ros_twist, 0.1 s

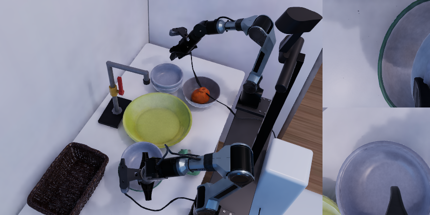R 379 -307 164, 50 8 -86, -45 -83 -33, 42. L 236 315 136, 32 -20 -92, 48 -81 34, 6. Camera -46 754 1186, 27 -57 -78, -90 -43 0

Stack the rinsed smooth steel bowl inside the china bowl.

right_twist: {linear: {x: -0.043, y: -0.051, z: -0.072}, angular: {x: 0.00, y: 0.00, z: 0.00}}
right_gripper: {position: 0.042}
left_twist: {linear: {x: -0.004, y: -0.001, z: -0.114}, angular: {x: 0.00, y: 0.00, z: 0.00}}
left_gripper: {position: 0.000}
